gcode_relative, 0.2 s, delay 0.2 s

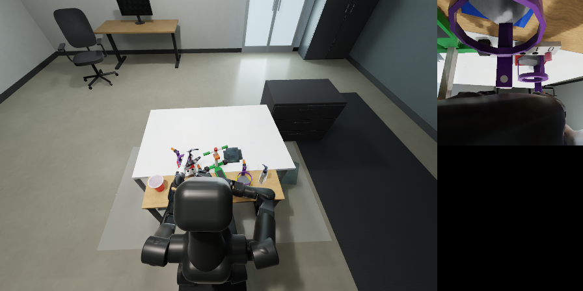R 482 100 140, 76 29 -58, -37 93 -1, 52, tips -55 86 167, -60 155 180, -50 91 113, -69 94 108, -86 95 101. L 560 107 238, 39 -90 -17, 83 27 48, 43, tips -5 114 152, -4 178 160, 16 107 102, 27 112 103, 43 113 105. Camera -95 -35 1141, 63 1 -78, 2 -100 0

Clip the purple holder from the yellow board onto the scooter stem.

T1 G91 G1 X0.2 Y-0.4 Z-0.2 A0.0 B0.0 C0.0 S57.7
T2 G91 G1 X0.0 Y0.1 Z0.0 A0.0 B0.0 C0.0 S49.6
